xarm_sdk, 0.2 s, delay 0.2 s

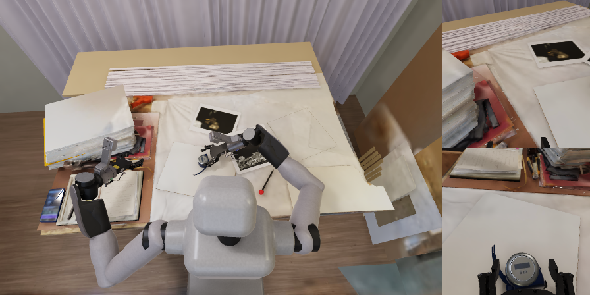R 409 110 65, -12 84 -53, 99 14 0, 70. L 367 423 129, 74 -32 -59, -40 -92 -1, 70. Camera -149 19 1083, 52 1 -86, 1 -100 -1
right.set_servo_cartesian([409.3, 110.2, 64.9, 179.7, -57.9, 98.5])
right.set_gripper_position(850)
left.set_servo_cartesian([366.9, 422.8, 129.4, -179.1, -53.9, -24.1])
left.set_gripper_position(850)

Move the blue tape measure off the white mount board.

right.set_servo_cartesian([407.8, 116.2, 46.2, 180.2, -57.8, 97.8])
